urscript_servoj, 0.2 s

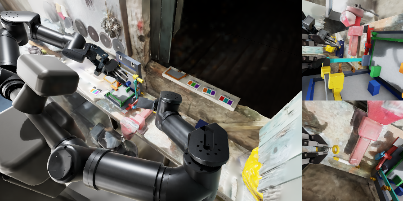R joints 64 -117 -48 -132 -18 31 34, 429 -187 113, 34 28 -90, 82 38 42, 12. L joints 61 117 50 -123 -98 -12 21, 415 76 212, 19 -82 -54, 97 24 -1, 20. Camera 12 -461 824, 48 41 -77, 65 -76 0
servoj([1.1099, -2.0392, -0.8409, -2.3009, -0.3094, 0.5470, 0.5978]) # right
rq_move(227) # right
servoj([1.0565, 2.0387, 0.8692, -2.1432, -1.7136, -0.2056, 0.3626]) # left
rq_move(207) # left

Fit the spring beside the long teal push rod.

servoj([1.0960, -2.0191, -0.8708, -2.2966, -0.4069, 0.4172, 0.4479]) # right
rq_move(255) # right
rq_move(206) # left
